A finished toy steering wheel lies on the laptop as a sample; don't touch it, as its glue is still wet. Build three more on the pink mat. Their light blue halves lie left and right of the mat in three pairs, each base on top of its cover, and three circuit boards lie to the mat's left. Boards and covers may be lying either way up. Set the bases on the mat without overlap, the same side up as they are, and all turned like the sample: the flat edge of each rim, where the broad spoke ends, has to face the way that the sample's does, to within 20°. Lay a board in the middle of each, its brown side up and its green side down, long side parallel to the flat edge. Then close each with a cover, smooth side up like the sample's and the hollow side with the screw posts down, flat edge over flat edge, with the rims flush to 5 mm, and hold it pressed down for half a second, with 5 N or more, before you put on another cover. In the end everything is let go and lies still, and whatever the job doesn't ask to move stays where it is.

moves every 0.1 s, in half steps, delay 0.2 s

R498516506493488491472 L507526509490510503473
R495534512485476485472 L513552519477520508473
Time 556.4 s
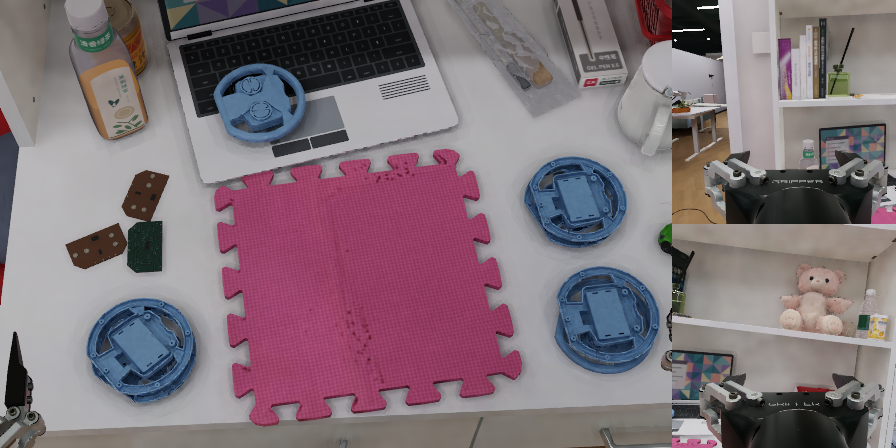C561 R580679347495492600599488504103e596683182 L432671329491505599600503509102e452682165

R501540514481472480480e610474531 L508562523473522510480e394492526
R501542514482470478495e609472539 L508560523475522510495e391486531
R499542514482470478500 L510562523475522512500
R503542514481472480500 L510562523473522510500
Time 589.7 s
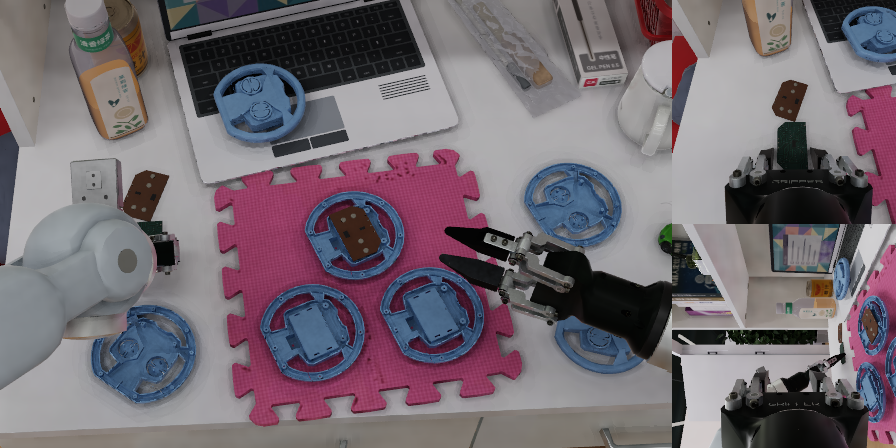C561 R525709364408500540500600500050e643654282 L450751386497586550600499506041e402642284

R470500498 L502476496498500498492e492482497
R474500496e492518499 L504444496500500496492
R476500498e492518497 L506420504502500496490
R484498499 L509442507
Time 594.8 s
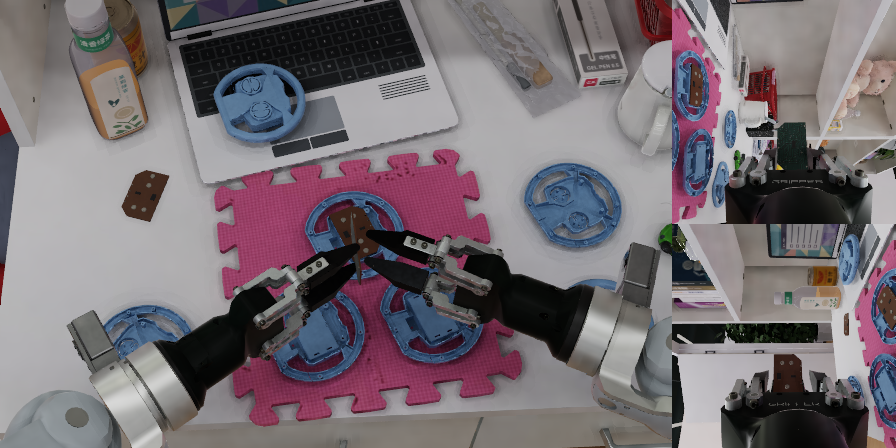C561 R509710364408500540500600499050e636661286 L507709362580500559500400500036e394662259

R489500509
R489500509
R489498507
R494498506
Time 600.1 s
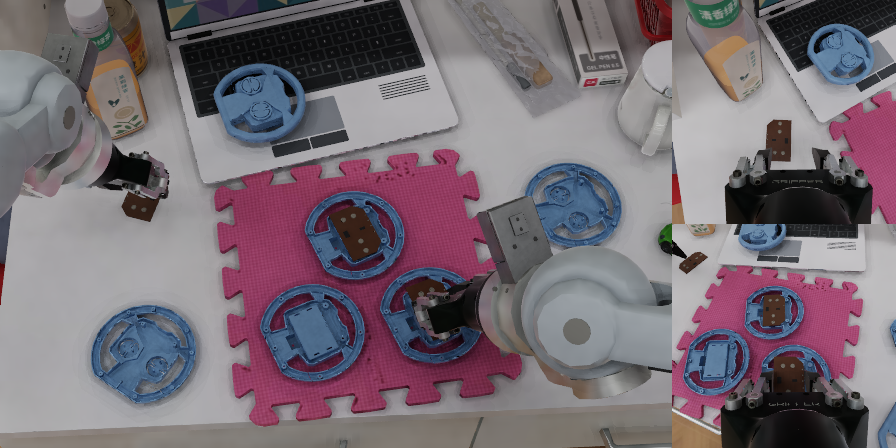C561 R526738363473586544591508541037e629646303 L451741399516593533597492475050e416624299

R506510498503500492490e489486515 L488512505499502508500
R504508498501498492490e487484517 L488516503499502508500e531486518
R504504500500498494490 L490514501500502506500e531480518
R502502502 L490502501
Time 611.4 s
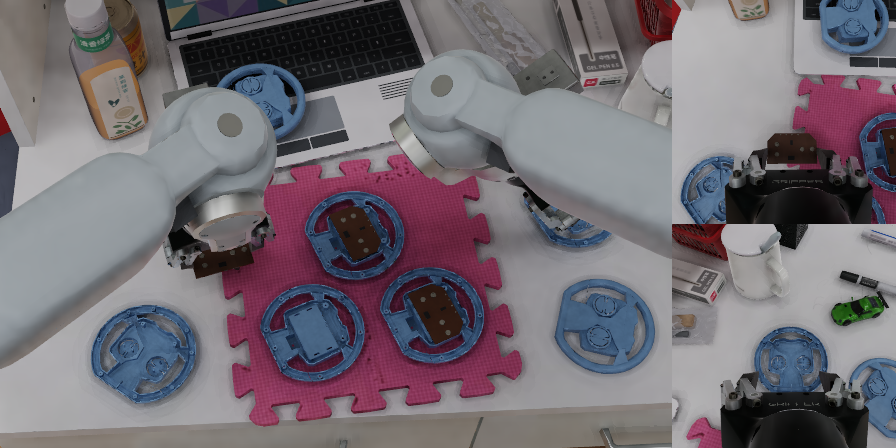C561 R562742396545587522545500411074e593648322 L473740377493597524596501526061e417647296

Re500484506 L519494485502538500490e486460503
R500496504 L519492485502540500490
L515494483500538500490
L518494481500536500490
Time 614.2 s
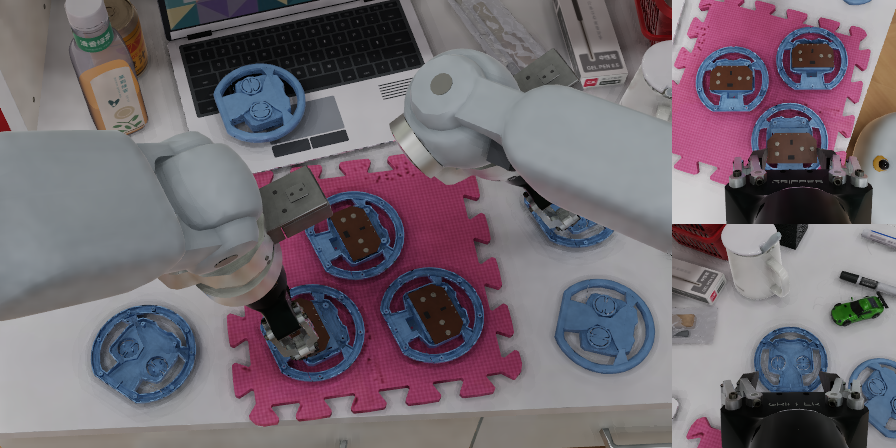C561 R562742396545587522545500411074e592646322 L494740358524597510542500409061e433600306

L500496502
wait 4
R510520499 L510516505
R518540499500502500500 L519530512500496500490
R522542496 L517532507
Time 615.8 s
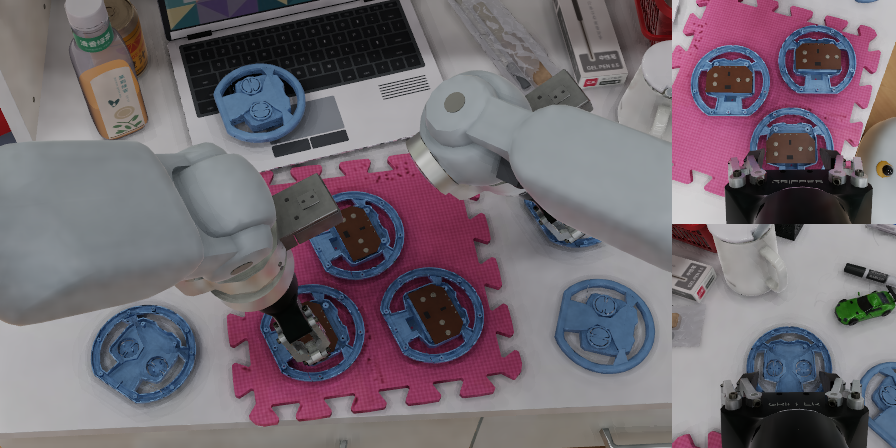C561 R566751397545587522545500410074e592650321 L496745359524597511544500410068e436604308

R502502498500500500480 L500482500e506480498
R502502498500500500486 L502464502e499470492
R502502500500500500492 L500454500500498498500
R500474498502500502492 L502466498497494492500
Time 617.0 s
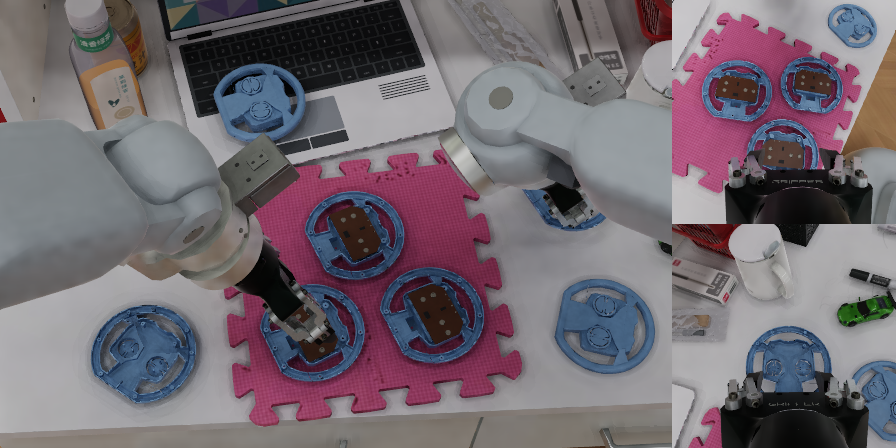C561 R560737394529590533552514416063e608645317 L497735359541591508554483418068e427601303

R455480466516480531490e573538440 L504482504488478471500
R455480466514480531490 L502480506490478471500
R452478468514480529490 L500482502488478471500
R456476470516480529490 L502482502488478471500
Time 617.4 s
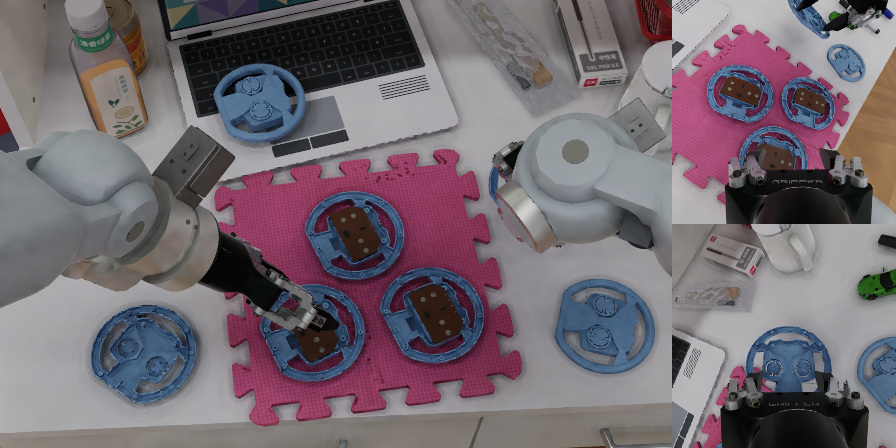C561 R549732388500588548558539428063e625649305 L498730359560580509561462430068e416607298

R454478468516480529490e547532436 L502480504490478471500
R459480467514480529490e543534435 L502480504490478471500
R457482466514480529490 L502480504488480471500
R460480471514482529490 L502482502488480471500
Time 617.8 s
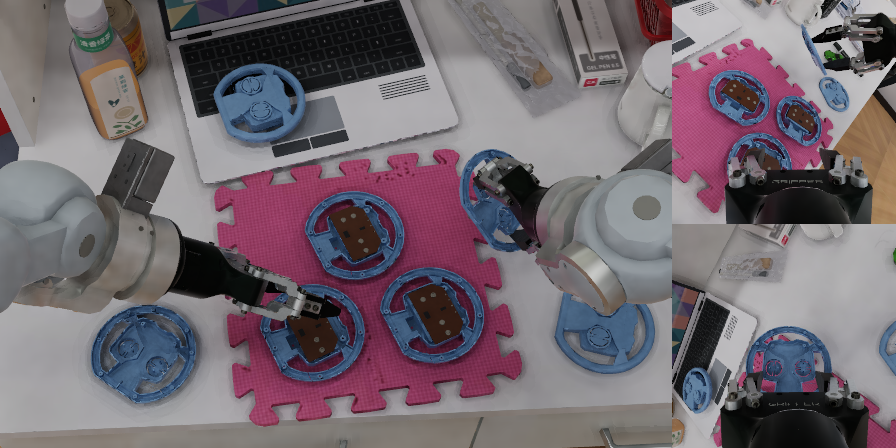C561 R541728384477580555557557441063e634653295 L498727359572568513562446442068e409612294

R458480469514482529490 L500482506490478471500e464544469
R460480471516482527490 L500482502490478471508e465544467
R460482469514482527490e518522453 L502480500488478469508
R460482471514480529490e513526457 L504478500488480469506
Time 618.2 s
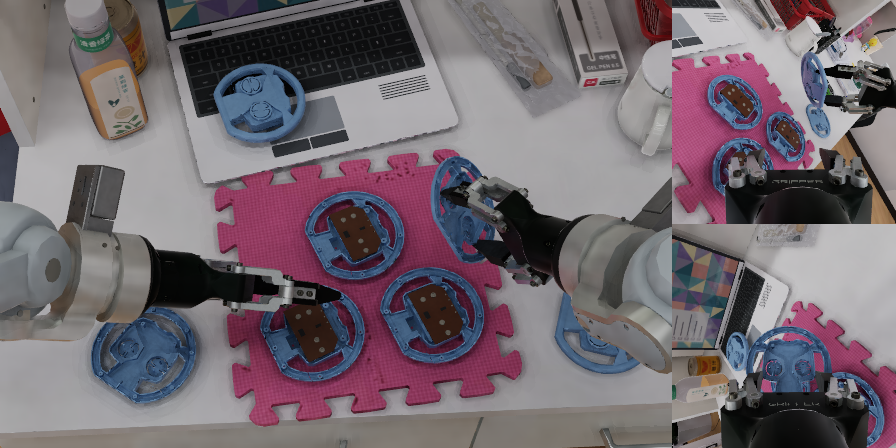C561 R531723378453566559550575457063e641656285 L499723360582553520556430457069e403620289

R462482473514482529490 L502482500488480471500
R468486475514484527490 L502480502488478471500
R464486475514482527490 L502480500488480471500
R468488477514484525490 L502480498490480471500
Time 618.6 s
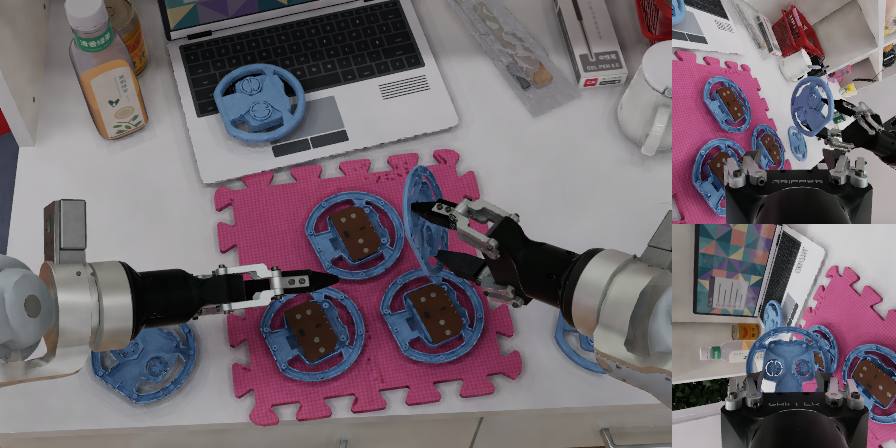C561 R521717372432546557537589472063e643659278 L499719361588537530545415472075e398627284

R468490477512484523490 L502480500490478471500e482540470
R466490477512484523490 L502480498488480471500e484540471
R469490482510486521490 L502480500488480471500
R483500489505492510490 L502486500495488482500
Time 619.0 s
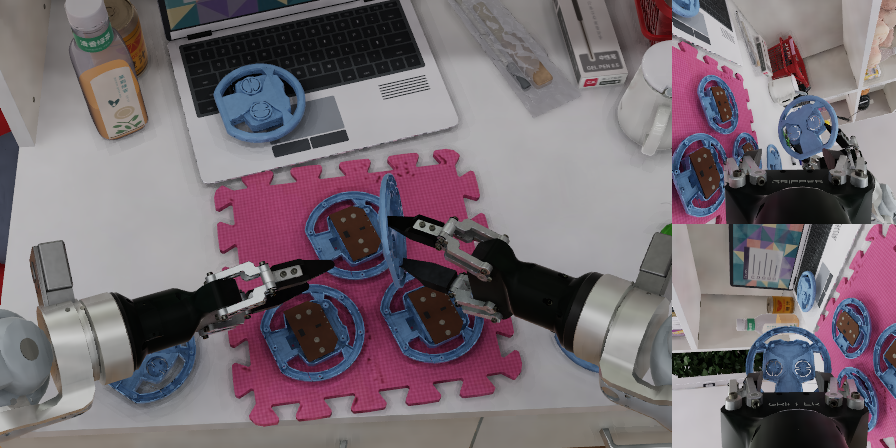C561 R514713367418525551521597487063e642663276 L500715361589521541530406485075e395634279

R487498491505494510490e486522495 L502490498495490486500
R481492488507492513490e484526497 L500484504493486481500
R481496490505492512490 L500488498493488481500
R490496497504494506490 L500494498497494490500
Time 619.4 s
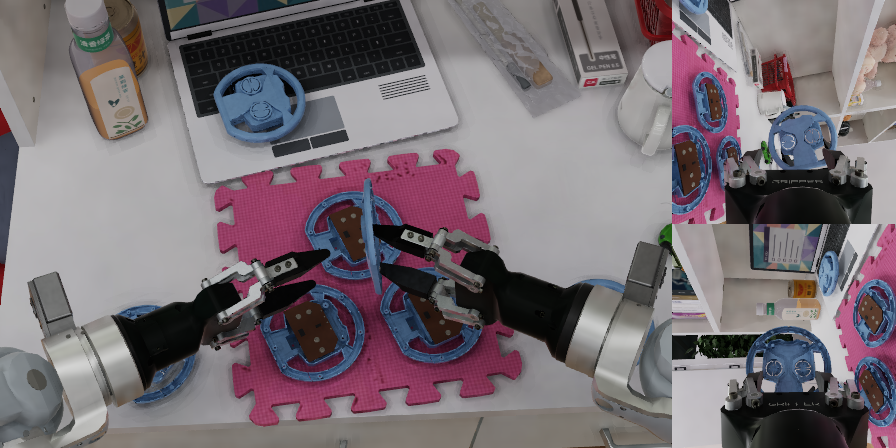C561 R509711364412513546511599493063e639667276 L500712361586511550517402492075e394638276

R492498497504496504490 L498492502497494492500e492520479
R490494495506496506490 L498488504497490490500e492526475
R487496493503494508490 L500490500495490488500
R487500491503494508490 L502490500495492488500
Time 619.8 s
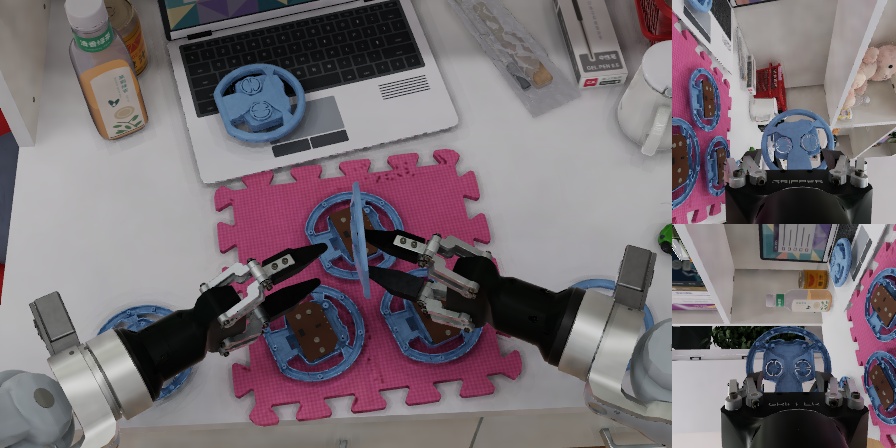C561 R507709363410506543506600497063e637670276 L500711361584505555509400496075e393642274

R489498493503496508490 L500490502497492488500
R492502495 L500494500499494492500e497518486
R498504498 Le497512488
L498496502
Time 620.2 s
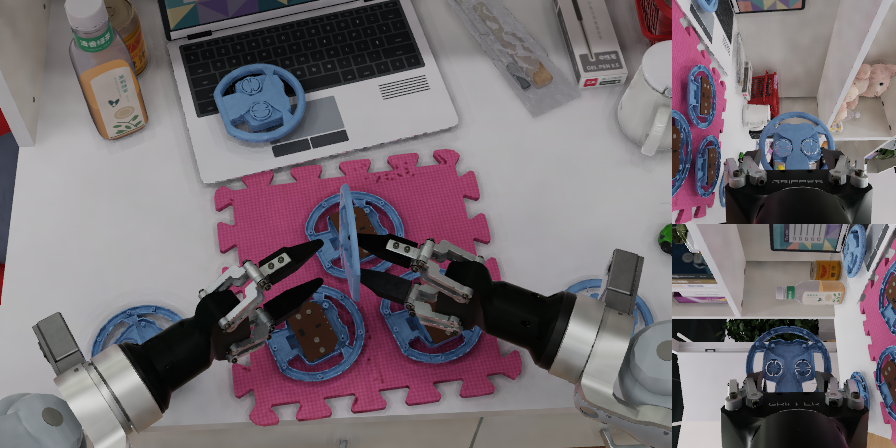C561 R505708362408500540500600500063e635672277 L500709361580501559501400500075e393645272

L496498502
hold
hold
hold
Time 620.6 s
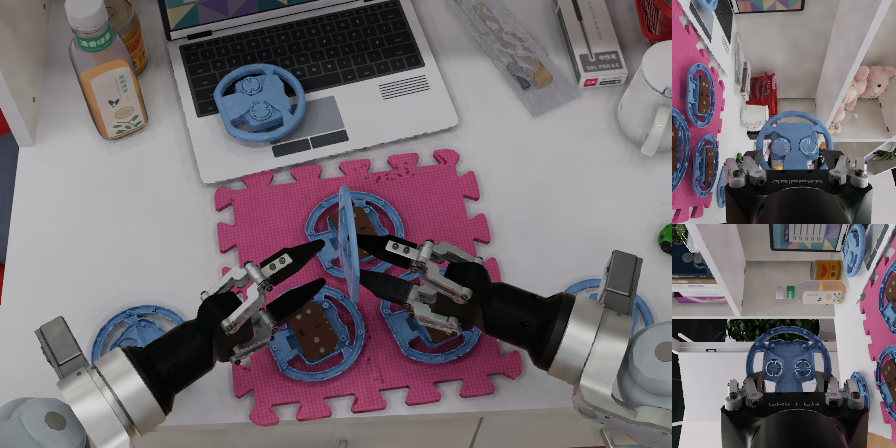C561 R504709362408500540499600500063e635672277 L500709361580500560500400500075e393647270

hold
L507496513
L512494521
L514494521498500502500
L511496517e502514494
L513496513e503522492
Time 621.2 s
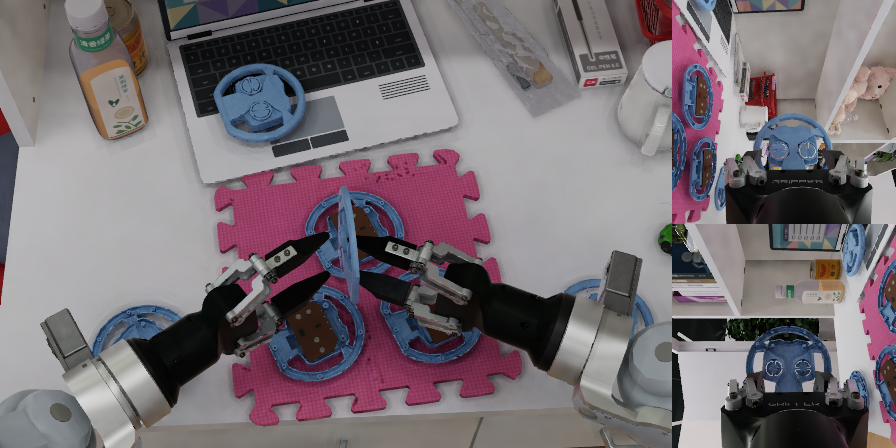C561 R504709361408500540500600500063e635672277 L502709364580501560501400501075e394647271

L511500509
L507502507
L509500507
L511502511e506520496
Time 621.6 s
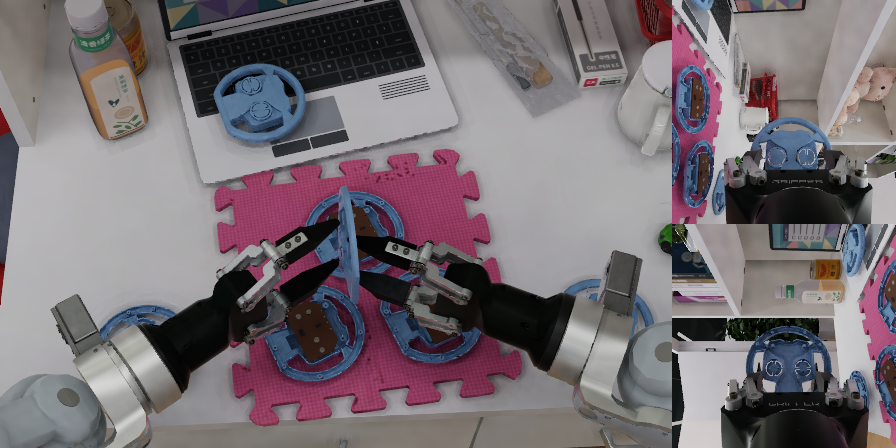C561 R504709361408500540500600500063e635672277 L504708366580501560501400501075e394649271

L509502509e505522492
L504502504
L502502502
L504502502500500500480
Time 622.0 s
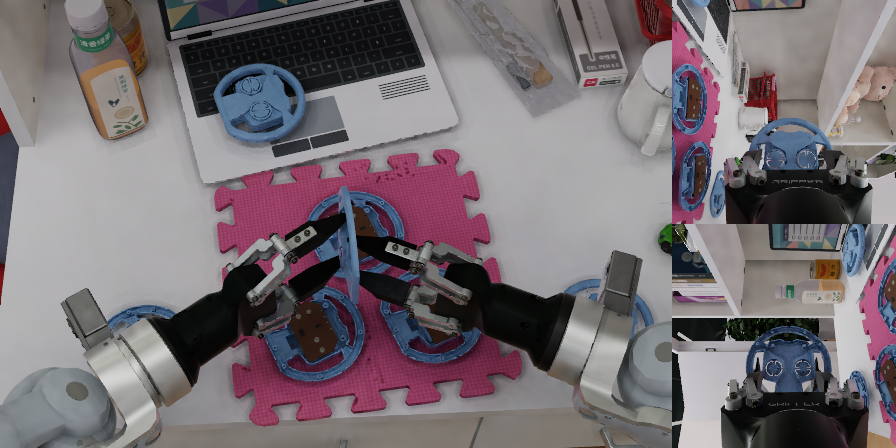C561 R504709361408500540500600500063e635672277 L505708367580501560501400501075e395652270

L504502500500500500480
L500502500500500500485
L500500500500500500491
L500500500500500500492
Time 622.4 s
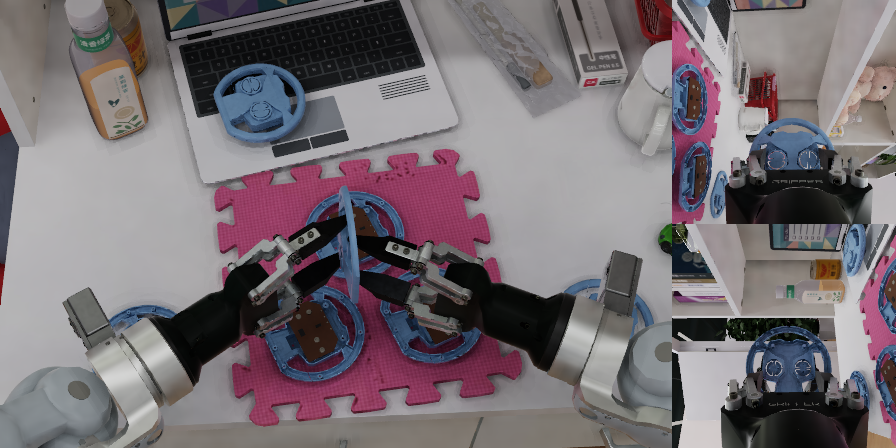C561 R504709361408500540500600500063e635672277 L506708367580501560501400501064e395652270

L500500500500500500492
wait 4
R498500500500500498514
R498500500500500498506
hold
hold
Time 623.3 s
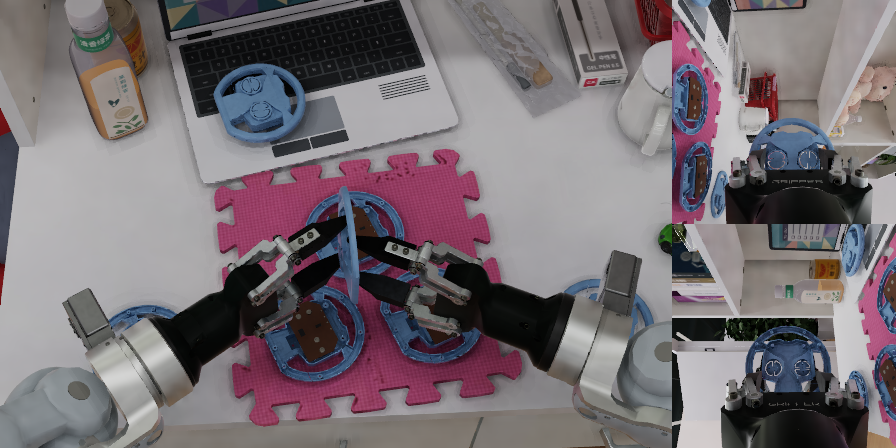C561 R504709361408500540500600500068e635672277 L506708367580501560501400501064e395652270

hold
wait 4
R529502490502498498500
R558502481
R570506476502498496500
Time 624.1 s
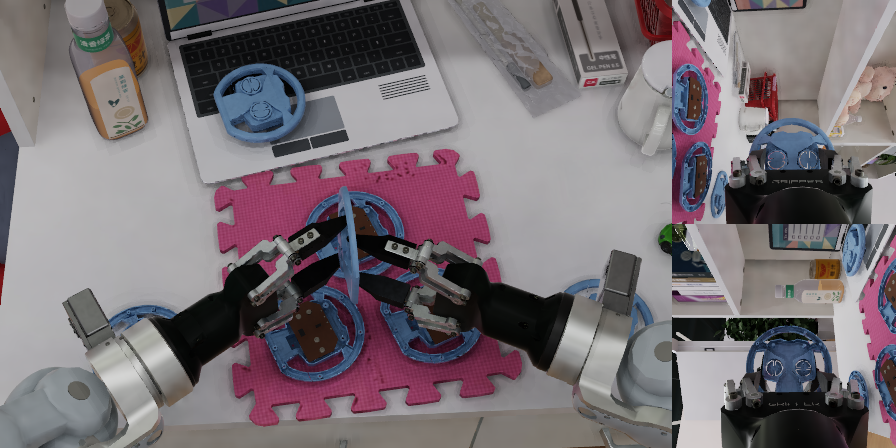C561 R505708361408500539500600500069e636671277 L506708367580501560501400501064e395652270

R558514483511490487506 L498506506507508511490
R546520496518484477506 L495512510514516523490e502494506
R549520510522482474500 L487516517516518529490e501490510
R549518510522482476500 L485516517516516527490
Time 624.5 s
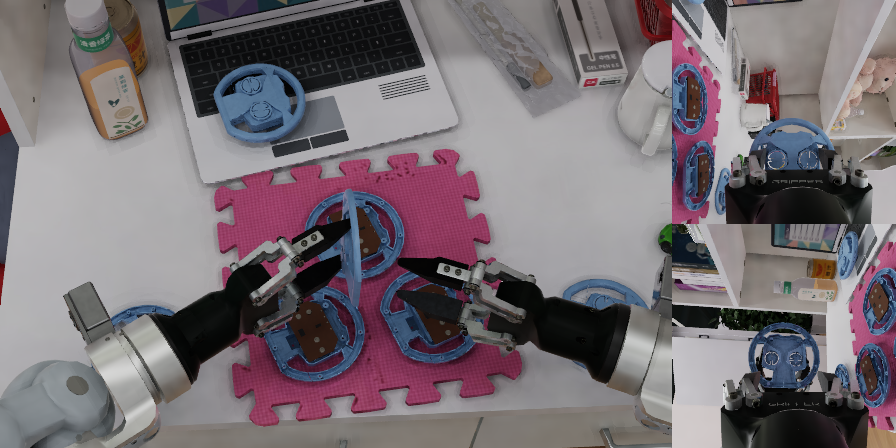C561 R517711357406505534508599507071e642665273 L506709367583503556506400497064e395651271

R551520510520484476500 L484516519516516527490
R550522508520484474500 L489520513514518527490
R550520508522484474500 L487518515516518527490
R548518508522482476500 L487518515516518529490
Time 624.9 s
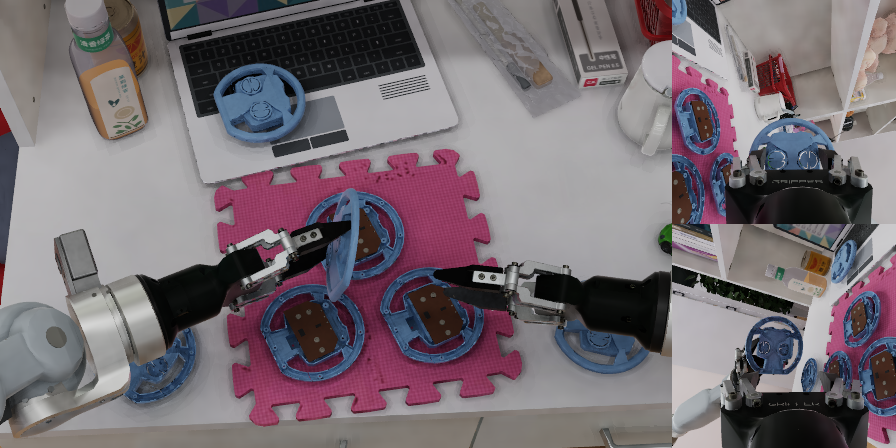C561 R526715357404518523524594525074e644659276 L504712369588515545525405483064e396648274

R548520508520482476500 L489518515516516527490
R549520510520484476500 L489518515516516527490
R550518508520484476500 L489520511514518529490
R548518506520484476500e507464515 L489514515514518527490
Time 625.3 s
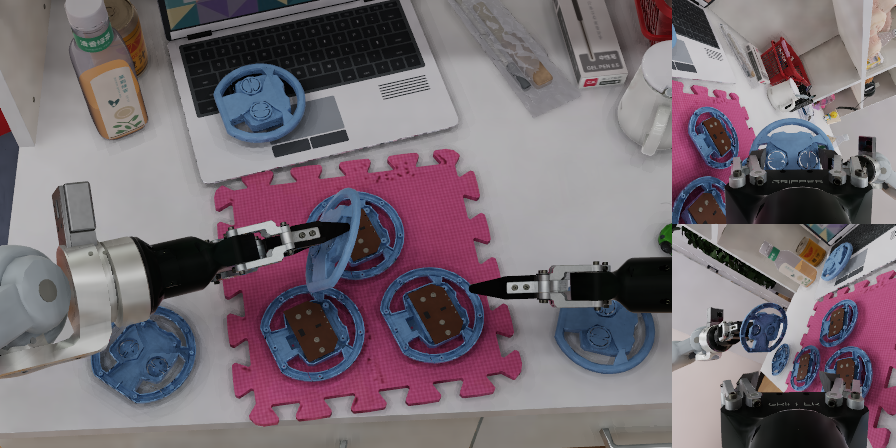C561 R536720358407533514536582544074e645654278 L503716371589528536540414468064e398643279

R548518506520482476500e505464516 L489514515516518527490
R548520506522482474500 L487518513516518527490
R547518510522484476500 L489518513516518527490
R546516506520482476500 L489520513514518529490
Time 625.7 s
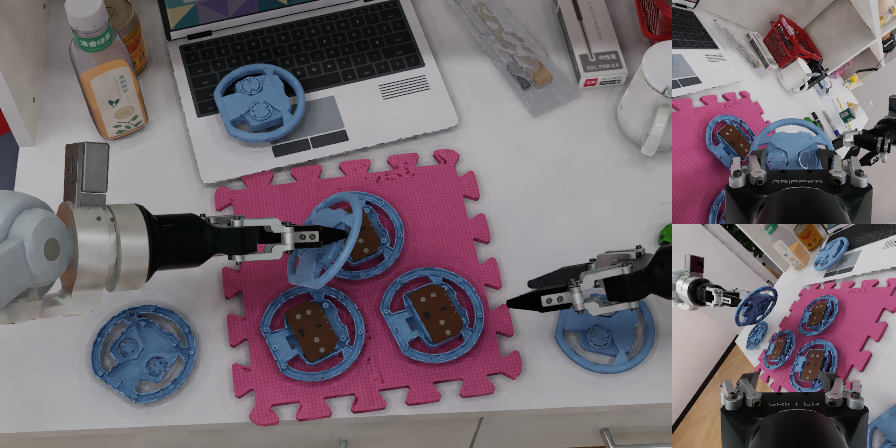C561 R546724359413549508543567561074e646648280 L501719374586543527551428452063e401638285

R546518506520482476500 L489522513514518529490
R546516506522482476500 L489522515516518527490
R546518504522482476500 L487526513516518527490
R542516503520482478500 L489528513516518527490
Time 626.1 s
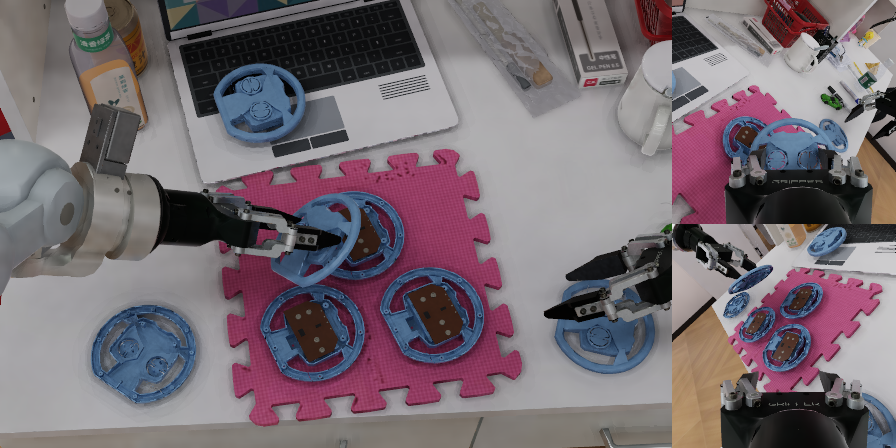C561 R556729360423564506545547576074e647644281 L499723376579557521556446437063e405633290

R542518503520482478500 L489528513516518527490
R540518503520484478500 L489530513516518527490
R536522501518486479500 L487530513516518529490
R532524501516486481500 L489528513516518527490
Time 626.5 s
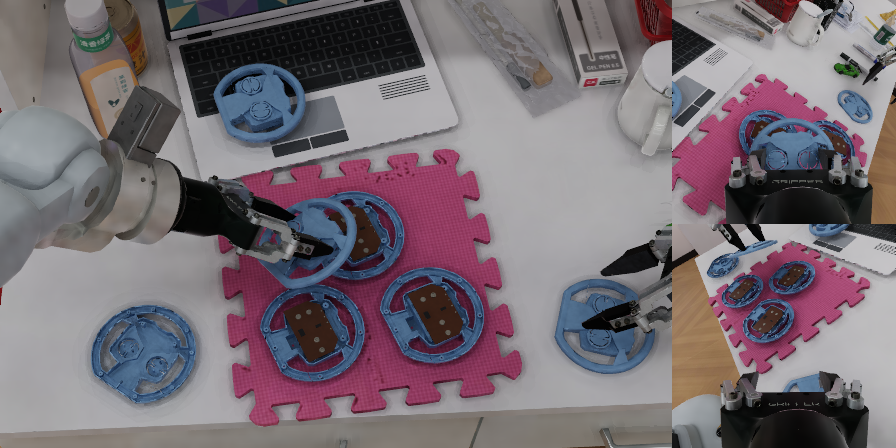C561 R565733361435575508541526588074e649641280 L497729378569570518555466424063e410629295

R518516499509492489500 L495516508509510515490
R514512501507494493500 L493516507507508515490
R518516501509492491500 L487520509509510519490
R518516499509492489500 L495516508509510517490
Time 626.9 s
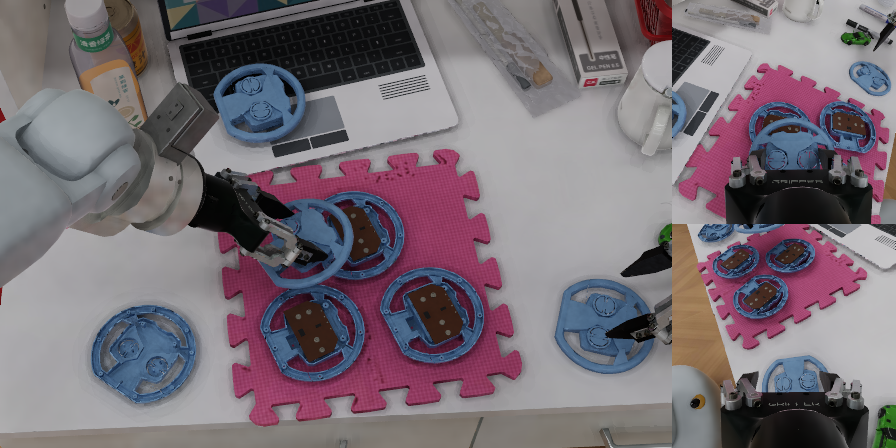C561 R571738361444582511535512593074e649639279 L495734380558579519551483416063e415626299

R510510499504496494500 L494512506505506510490
R506506500502496496500 L494512502505506508490
R512510501504496494500 L494512504505506510490
R510510501504496494500 L496512504505506510490
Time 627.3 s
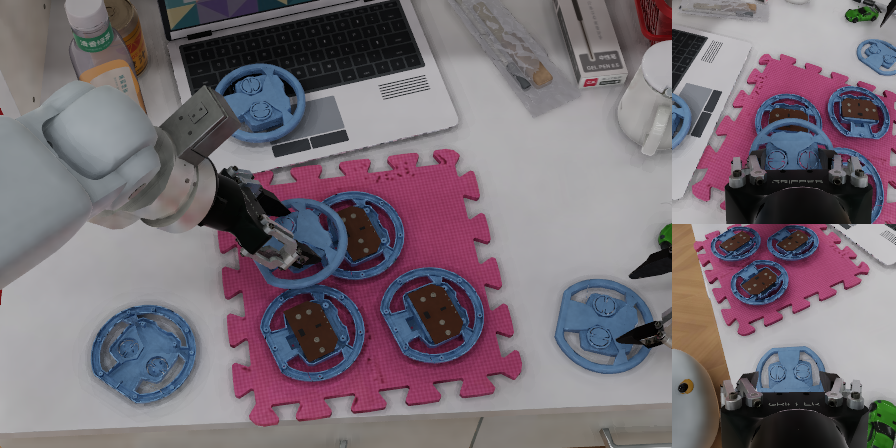C561 R574740361448584512532506595074e650639279 L495737381552583519547491412063e417625300

R510510499504496494500 L498512504505508510490
R510510501504496494500 L494512504505508510490
R508508501504498496500 L496508504505504508490
R502504500 L496504504
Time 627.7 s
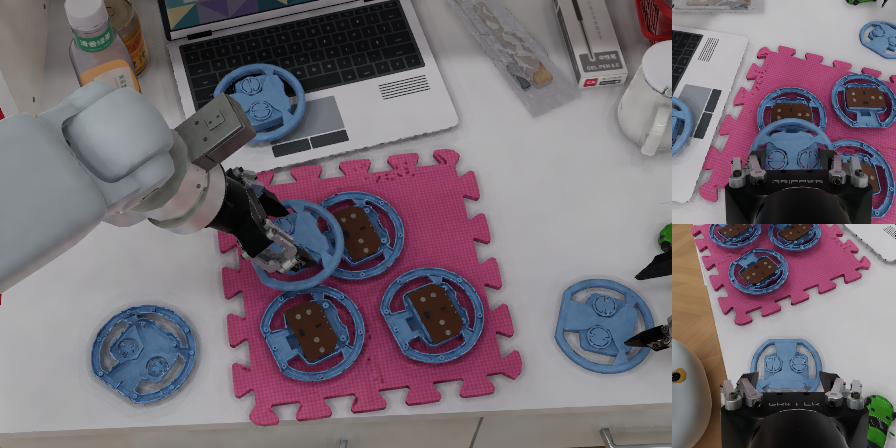C561 R576742361451586514529501596074e650639279 L494739382547586520543497410063e419624302

hold
hold
hold
hold
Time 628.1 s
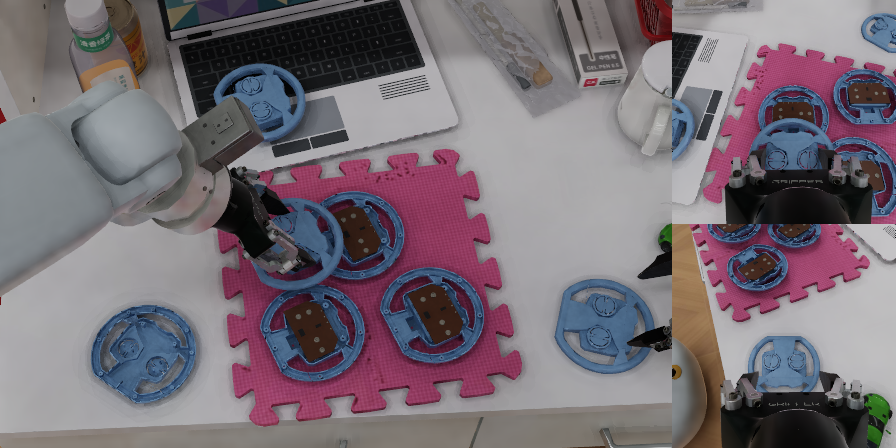C561 R577742362452586515529500596074e650639279 L494739382545587521542500409063e420623302

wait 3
L527502510
L557504521
L555504514
L547506516
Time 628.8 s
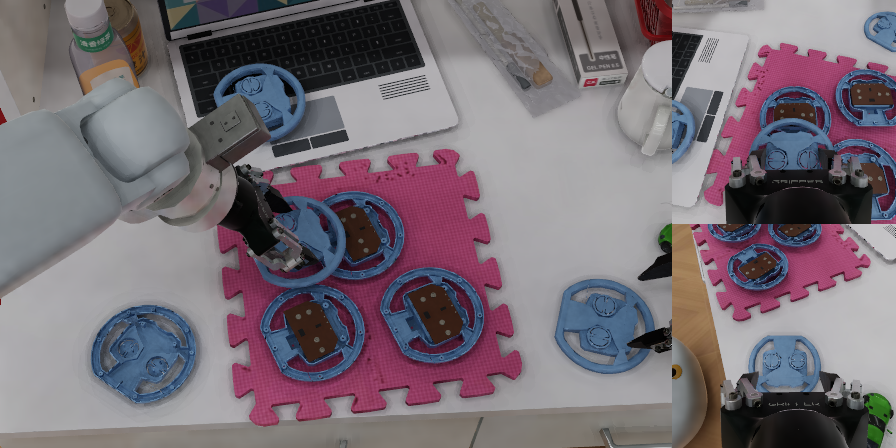C561 R577743362452586515529500596074e650639279 L497740384545587521542501409063e422624303

L548508524
L545504516
L519514508
L506528506
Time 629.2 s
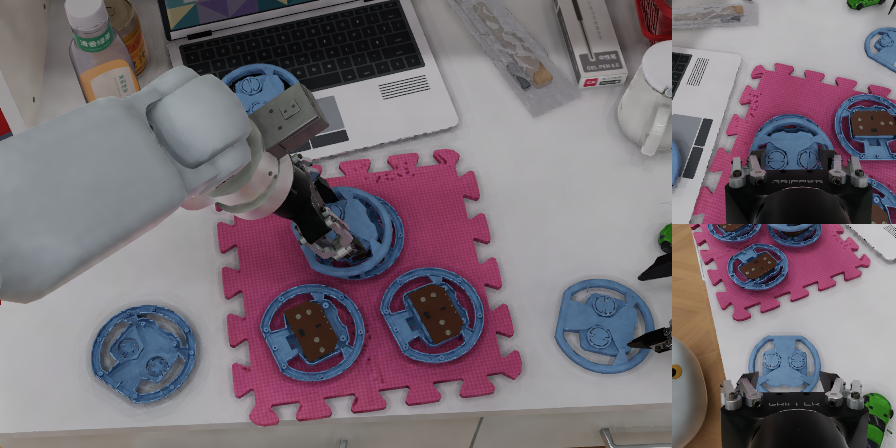C561 R577743362452586515529500596074e650639279 L508741387545587521541501409063e431627307

L510526501
L504516500
L496506502500500498514
L498504500500500500507
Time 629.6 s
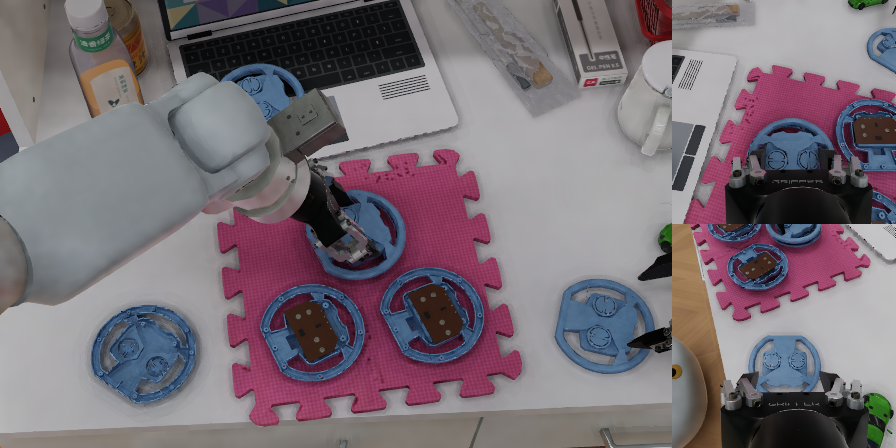C561 R577743362452586515529500596074e650639279 L510744388545587521542500409063e434629308

L498504498
L498504498
hold
hold
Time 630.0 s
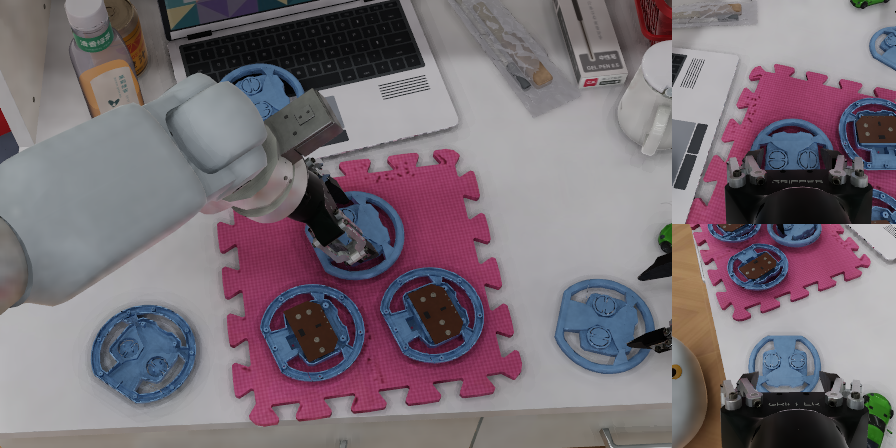C561 R577743362452586515529500596074e650639279 L510745388545587521542501409071e434629308

L492484497
L486466499
L488470503
L498488500
L502498494498500498470
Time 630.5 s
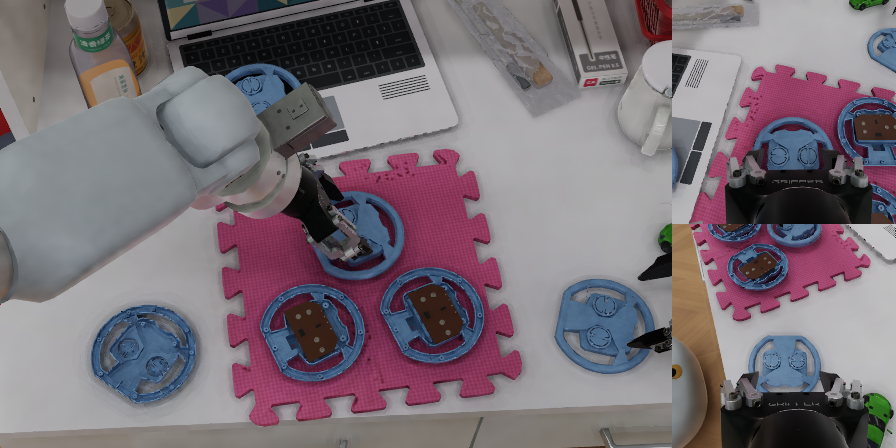C561 R577743362452586515529500596074e650639279 L508742388545587521542501409070e432628308

L500498498498500498470
L500498500500500500479
L500498502500500500494
hold
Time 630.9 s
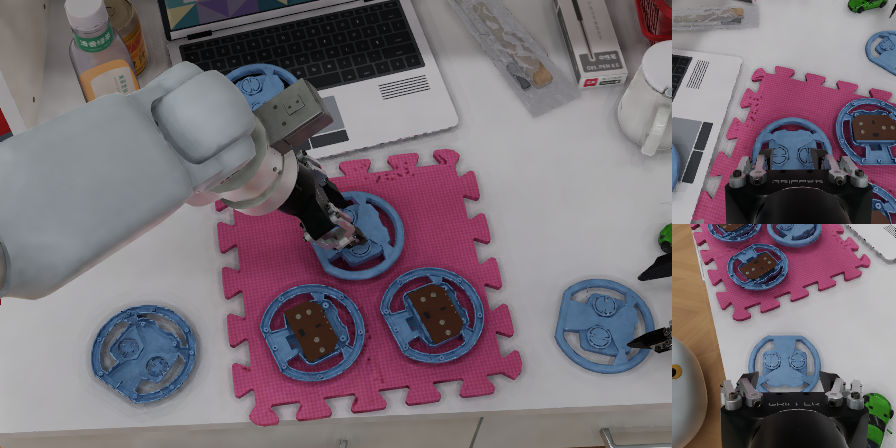C561 R577743362452586515529500596074e650639279 L508741388545587521542500409044e432627308

hold
hold
L502506500
L502512500
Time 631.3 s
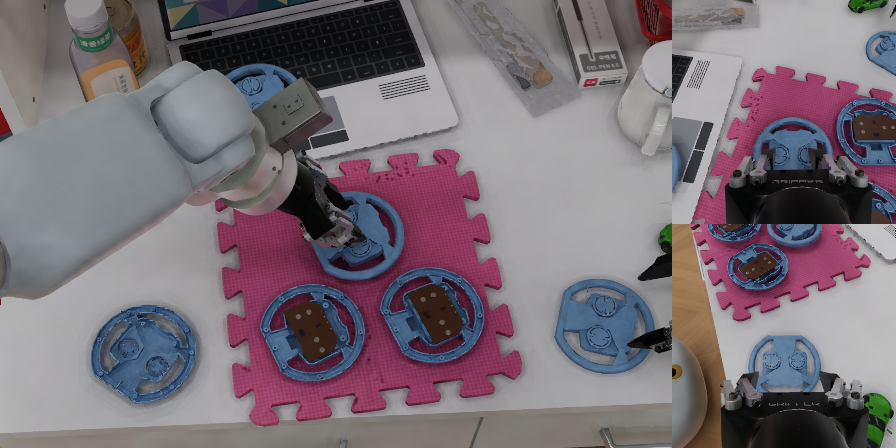C561 R577743362452586515529500596074e650639279 L508741388545587521542500409041e432627308

L500512498
L498512496
L498514496
L496518494
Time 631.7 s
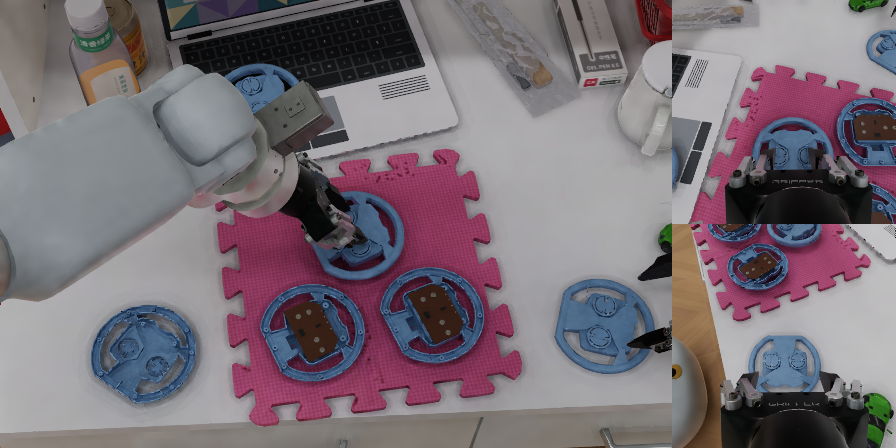C561 R577743362452586515529500596074e650639279 L508742388545587521542500409041e432628308

L496514496
L494512496
L494512496
L494512496
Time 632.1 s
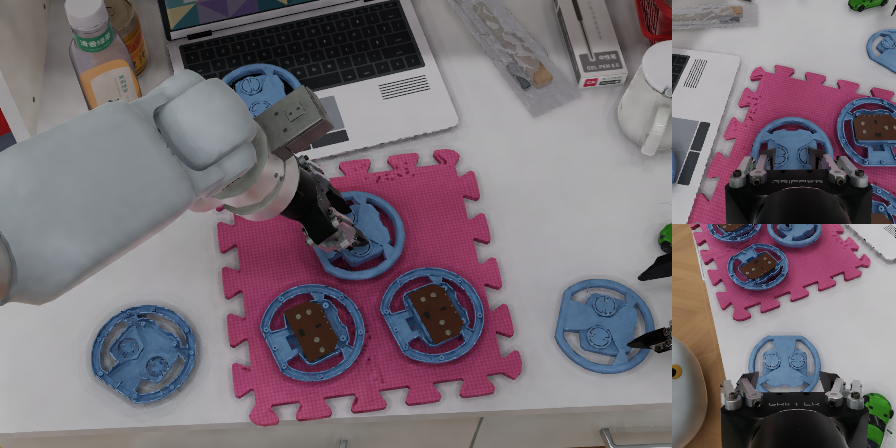C561 R577743362452586515529500596074e650639279 L508743388546586521542500409041e432628308

L494512496
L494510496
L494510496
L494510496
L494510496
L494510496
L494510496
L494510496
L494510496
L494510496
L494510496
L494510496
R490522499 L496500502
R478542498 L497488508
R478540496 L490470501500498502500
R486526501 L484456497502496500500
R492516505 L466468479500490498500
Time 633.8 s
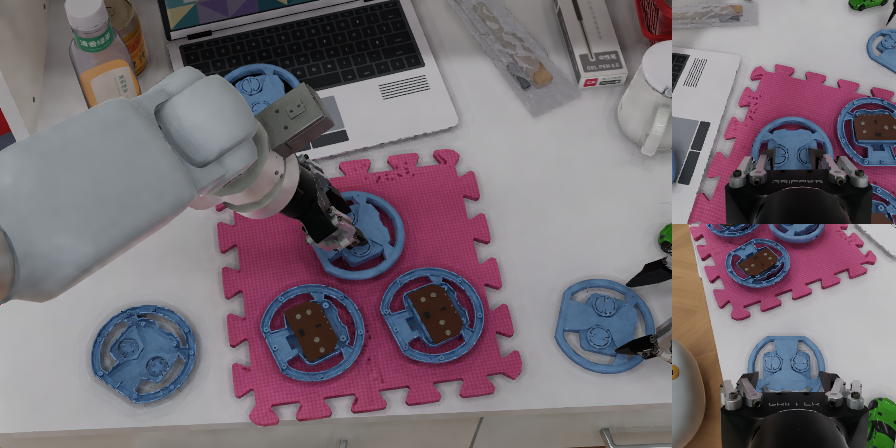C561 R574748361452586515528499596074e649641280 L508742388545587521542500409041e431628307

R492512503 L455486462500486498500
R496508502 L461496463500490500500
R498506502 L467496461498492498500
R496506502 L457494460500488498500
